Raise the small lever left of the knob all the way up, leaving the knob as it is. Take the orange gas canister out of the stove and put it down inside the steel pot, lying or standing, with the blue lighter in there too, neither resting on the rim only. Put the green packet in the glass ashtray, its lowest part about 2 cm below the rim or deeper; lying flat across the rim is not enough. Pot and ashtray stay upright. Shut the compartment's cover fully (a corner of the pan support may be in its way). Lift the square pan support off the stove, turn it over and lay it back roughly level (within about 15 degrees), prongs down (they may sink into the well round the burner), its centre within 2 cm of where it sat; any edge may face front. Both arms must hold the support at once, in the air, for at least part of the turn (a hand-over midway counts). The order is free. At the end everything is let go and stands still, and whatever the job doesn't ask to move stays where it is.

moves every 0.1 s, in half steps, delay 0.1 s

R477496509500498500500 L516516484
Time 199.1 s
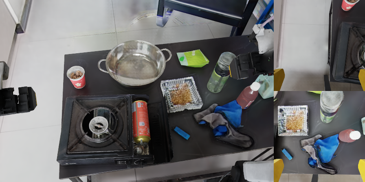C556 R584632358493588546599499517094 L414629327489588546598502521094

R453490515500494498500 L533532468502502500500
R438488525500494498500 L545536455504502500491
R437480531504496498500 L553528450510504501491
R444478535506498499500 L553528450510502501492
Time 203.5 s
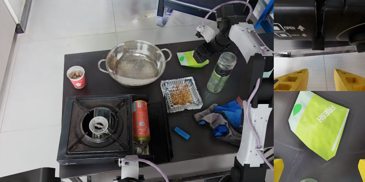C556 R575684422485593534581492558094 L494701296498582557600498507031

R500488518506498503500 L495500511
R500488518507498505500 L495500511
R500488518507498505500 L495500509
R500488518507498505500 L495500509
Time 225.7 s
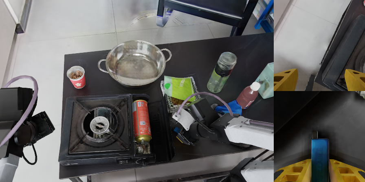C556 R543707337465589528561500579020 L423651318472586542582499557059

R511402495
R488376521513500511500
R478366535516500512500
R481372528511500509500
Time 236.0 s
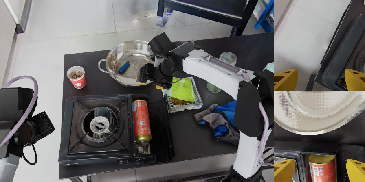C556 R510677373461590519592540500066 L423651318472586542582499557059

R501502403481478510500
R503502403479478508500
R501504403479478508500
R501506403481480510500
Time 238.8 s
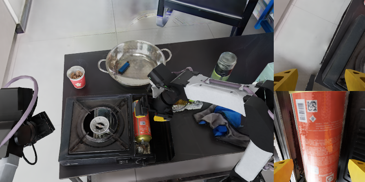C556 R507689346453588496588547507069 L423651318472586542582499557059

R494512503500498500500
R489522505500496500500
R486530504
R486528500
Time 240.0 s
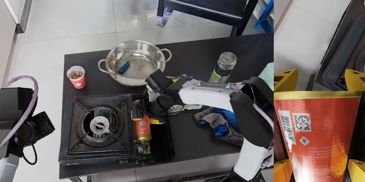C556 R503697347447585495585553508069 L423651318472586542582499557059

R497504494500498502494
R497504494500498500494
R499504494500498500488
R499504494500498500494
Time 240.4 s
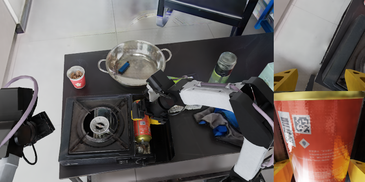C556 R503697347445584495583555508066 L423651318472586542582499557059

R499506494500498498494
R506498497500496486494
R512490503503494471504
R517482510506492461500
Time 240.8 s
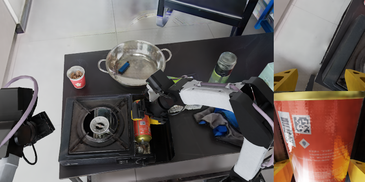C556 R503697347450587494586550507066 L423651318472586542582499557059

R520478516509488459500
R524476519513484456500
R527474523515482456500
R518468532518486468500
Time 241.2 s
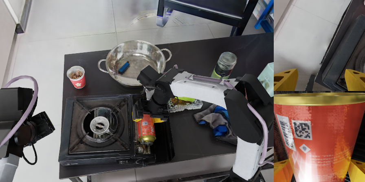C556 R508696346472596490595529511066 L423651318472586542582499557059

R508456531518486480500
R502426536519492490500
R500402534516496496500
R492370533516496502500
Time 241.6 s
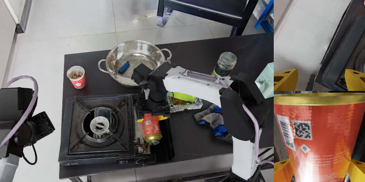C556 R511692346487599490598514517066 L423651318472586542582499557059

R490348531515498506500
R487382530515498508500
R489430527515498510500
R498466518511498505500
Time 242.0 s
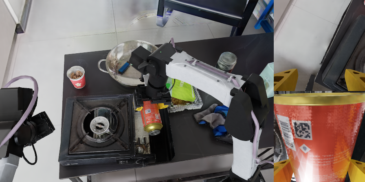C556 R510675348487599492597514517066 L423651318472586542582499557059

R502474514508498503500
R502474514508498503500
R502474514508498503500
R502474514508498503500
R501478512506498503500
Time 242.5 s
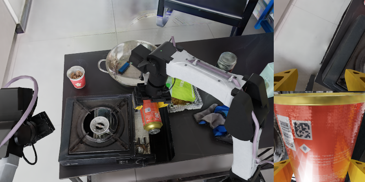C556 R509674349487599494597514518066 L423651318472586542582499557059

R503484508
R502490504
R500492502
R502492502
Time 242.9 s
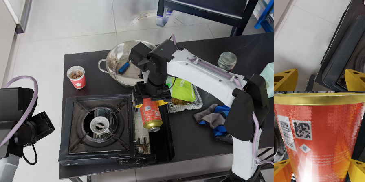C556 R509672350486599495597514520066 L423651318472586542582499557059

R500492500
R502494500
R502494500
R500494500
R500496500
R500496500
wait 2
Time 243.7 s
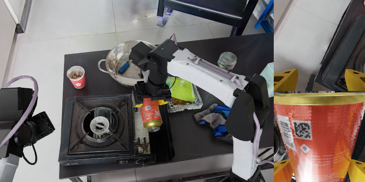C556 R509672350486599496597515520066 L423651318472586542582499557059

hold
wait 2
R497492530505510505500 L511502509500498500500
R495482559510520513500 L522506518500496500500
R494486551507518511500 L520506518
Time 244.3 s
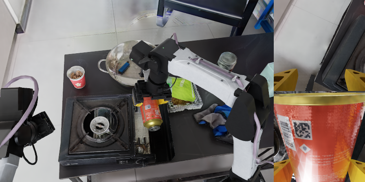C556 R509669353483599498597517517066 L424651318472586542582499557059

R491490559508520513500 L521508522498492500500
R486492566508522515500 L523506526500490500500
R484496554505518511500 L519504522500492500500
R485504560503520512500 L521500526504490500500
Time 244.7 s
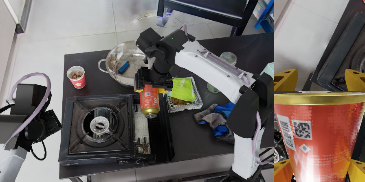C556 R509664364475596509597524508066 L428654321471587539581501559059

R482516567504522514500 L526496529506490499500
R477520583504526518500 L532498535504490500500
R482524587502528518500 L532496537504488500500
R480528587502528518500 L533494538506488499500
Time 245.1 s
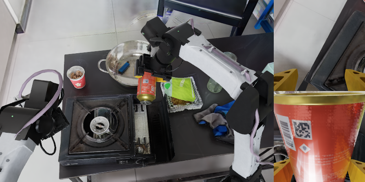C556 R508661376467592520594533499066 L432656324470588537579502561059

R478530585502528520500 L533496538506488499500
R478534585502528520500 L535496538506488499500
R480538585502528520500 L535496538506488499500
R480544587502528520500 L535496538506488499500
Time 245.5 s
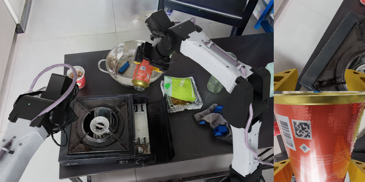C556 R506661391461586532589545488066 L437658329468588535577502564059

R480548587500528520500 L535496538506488499500
R482556585500528518500 L537498538506488499500
R481560583500528518500 L537500538506488499500
R481572577498524514500 L536500536506488501500
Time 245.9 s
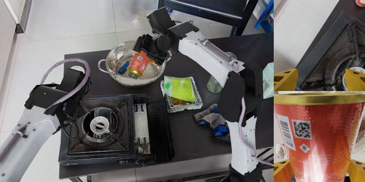C556 R504664404457580542582554480066 L442659333467588534574502567059

R480580573495522511500 L538500536504490502500
R479594563491518505500 L538500536504490500500
R478602555488514499500 L536500536504490500500
R477608547487510495500 L536502534502490500500
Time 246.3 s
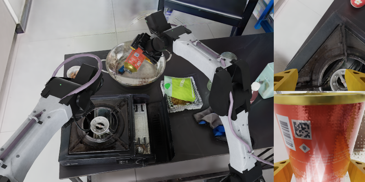C556 R501672414457578546576559472066 L447660338465588533571502570059

R477610541485506492500 L538502534502490502500
R483608528485504492500 L540504534502490502500
R485604524487502493500 L540504534504490502500
R489594513491502495500 L538504534504490500500
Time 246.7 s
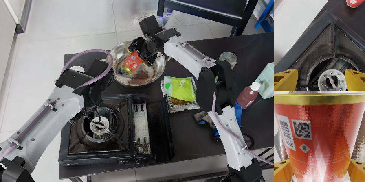C556 R498686420460582541577554467066 L453662344464588531567502574059

R493582509494502497500 L538506532502490500500
R495564505 L529502523502494502500
R498562500493502495500 L520500514
R502564496491502495514 L511496509
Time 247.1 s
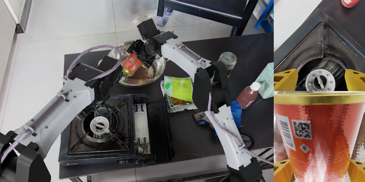C556 R497688422460581542577555467066 L457663347463588530565502576059

R500564496491502495508 L509494507
R500562496491502495500 L509496507
R501564494491502495500 L509496507
R501562494491502493500 L507498505
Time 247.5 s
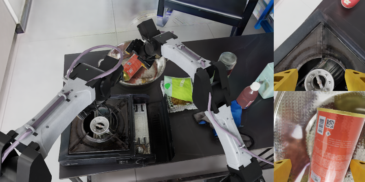C556 R497689422459581543576556467074 L457663347463588530565501576059

R505556489491500493500 L504500504
R505540491493500495500
R509502489
R511470487
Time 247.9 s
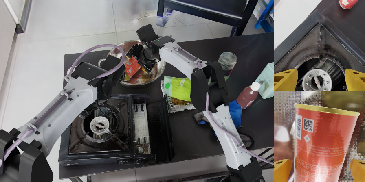C556 R498697421462584539578552464074 L458663348462587531565501576059

R514438482
R520412478504500504500
R520384480511500507500
R516366486517500510500
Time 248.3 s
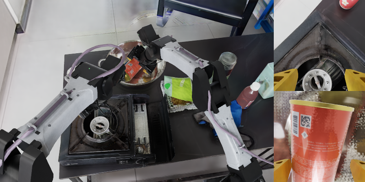C556 R500694418463585538578550463074 L458663348462587531565501576059

R513358492522500514500
R510384497518500512500
R510400499515500510500
R512414497513500509500
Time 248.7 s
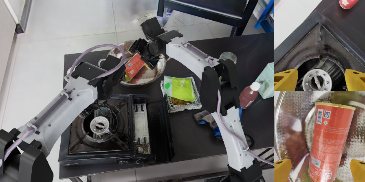C556 R500682417460581543576555466074 L458663348462587531565501576059

R511416495513500509500
R512410497513500509500
R510408499515498510500
R510414499515498508500
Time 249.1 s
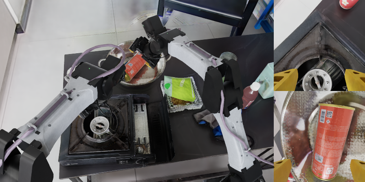C556 R501679416460581543576556466074 L458663348462587531565501576059

R510418497513498509500
R508420497513498509500
R507422495513498509500
R507426495513498509500
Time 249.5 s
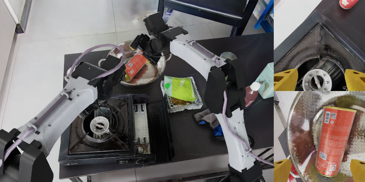C556 R502675416459579545575558467074 L458663348462587531565501576059

R506430497511498507500
R506434497511498507500
R506436499511498507500
R506436499511498507500
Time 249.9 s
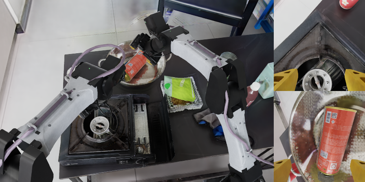C556 R502674416459579546575558468074 L458663348462587531565501576059

R506436499511498507500
R504442498509498507500
R502460498507498505500
R498486498
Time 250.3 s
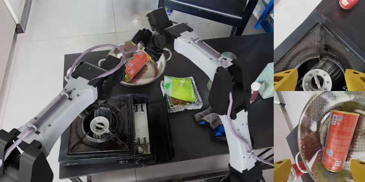C556 R503666416457575550573562470074 L458663348462587531565501576059

R498504498
R498510500
R498510500
R498510500
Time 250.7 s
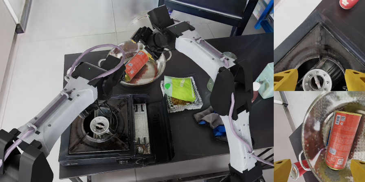C556 R503665416456575550573562471074 L458663348462587531565501576059

R500508500
R500508500
R500508500
R500508502
R500508502
R500506502
R511514475496494500493 L491522505
R522520447494488501493 L479542510
R530514426494482501491 L467562510496504500492
R527486422499480506494 L456572503492504503492
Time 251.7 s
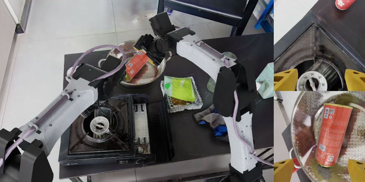C556 R505672410456578544575560470066 L458665350463587534565498576057

R525472423503478510491 L456568501492506503492
R525476421501478510494 L460562499492506503500
R527488420499478508491 L466552498492504503500
R525496421497476506493 L470546497492504503500
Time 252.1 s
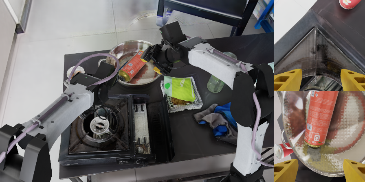C556 R512673396449577537575561477053 L453676353463587534566498575048

R525498421497476508491 L472544499492502501500
R523496421499476508494 L471550497490502501500
R523496421499476508491 L475542493490502501500
R523496423499476508493 L481530488490502501500
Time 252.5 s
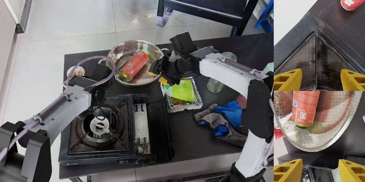C556 R517676384444578529576562481043 L451679355464587534567498575048

R523498423499476508491 L484522488492500501460
R523500423499476508494 L487518489494500501460
R523500421499476510491 L487518489494500501475
R523500419497476510493 L487518489494500501492
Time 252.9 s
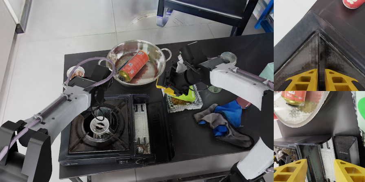C556 R522678371440577521576563487031 L450680355464587533567500574005

R525502419497476508491 L491516493
R525504419497476508494 L491516493
R525506417497476508491 L491516493
R525506417495476509493 L491516493
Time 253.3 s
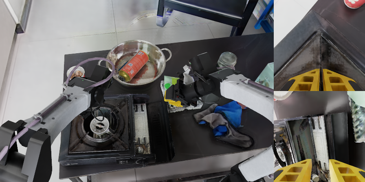C556 R528680358435575513575566493019 L450681354463587533567500574002

R525506417495474509492 L491516493
R525506419497474508495 L491516493
R523510419497474508494 L491516493
R523512421497476508500 L491516493
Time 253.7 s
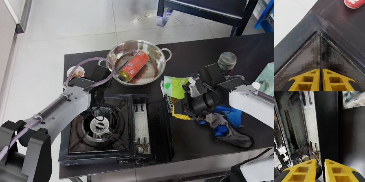C556 R533683344433574503574567498007 L450681354463587533567500574002

R513532438499480508495 L491498493
R505550453499484508500 L491480493
R493564471499488506500 L494464497
R484568482496492504500 L496448504
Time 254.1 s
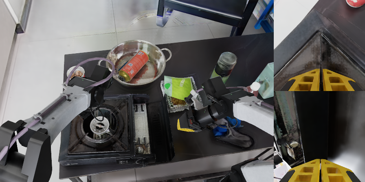C556 R536690335431572497572569506000 L449680352462588529567504574002

R464540484494496503500 L499436512
R447510478492496501500 L502430518508500497498
R442474483490500499500 L500446516508500497498
R447456490490504497500 L500464514508500497498
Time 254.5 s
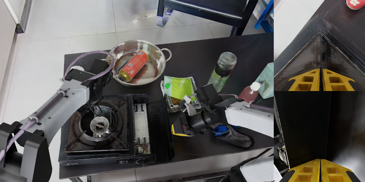C556 R531695333430571495571570510000 L450673353462588529567505574002

R438440501494506499500 L497478508506500497498
R424428507500506504500 L497482506
R410434504501504506500 L497482506506500497498
R407448501496504504500 L497480506506500497498
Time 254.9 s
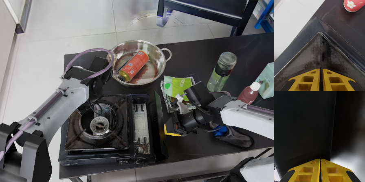C556 R522689332431573494572569508000 L450672354462588529567504574002

R420470501496506500500 L497482506506500497498
R428486506496508498500 L498482504
R436494505496508496500 L500486502
R438498507496508496500 L500488502
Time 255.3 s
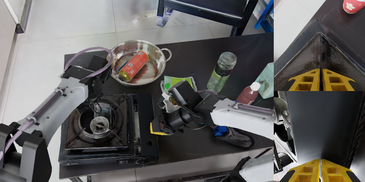C556 R510685331430571493571570509000 L449671354463588530567503574002

R457494509498508498500 L500488500
R473490509498506500500 L500490500
R494466521503510506515 L500490500
R508440531506512513515 L500494500
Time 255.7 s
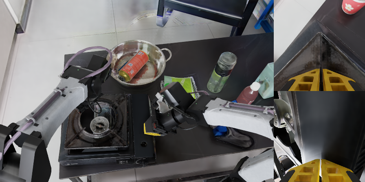C556 R505685330430571493571570507004 L450670354463588531567502574002

R514424537508514519511
R514434531506512517500
R510440517504508516515
R508450513500506514515
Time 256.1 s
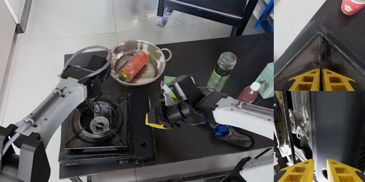C556 R508677336424565502565575506023 L449670354463588531567502574002

R510450513500506514507
R507456509499504512500
R505460505499502510500
R504464504499502508500
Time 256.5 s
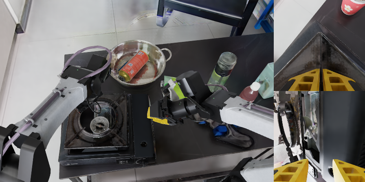C556 R510672338421562505562578506029 L449670354463588531567502574002

R503466506499502508500
R501464506499502508500
R501464506499502508500
R501462506501502508500
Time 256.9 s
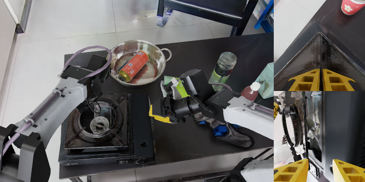C556 R512670339420560506560580504029 L449670354463588531567502574002

R499464506501502508500
R496470502501500508500
R494474503
R494476503
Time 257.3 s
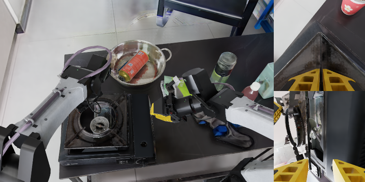C556 R512668340419558507559581505029 L449670354463588531567502574002

R494476503
R494476503
R494478503
R494480503
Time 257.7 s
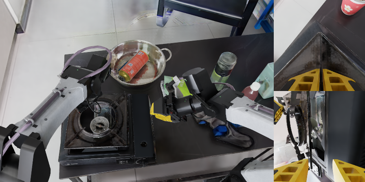C556 R512667340419558507558581505029 L450670354463588531567502574002

R496488502
R498494500
hold
hold
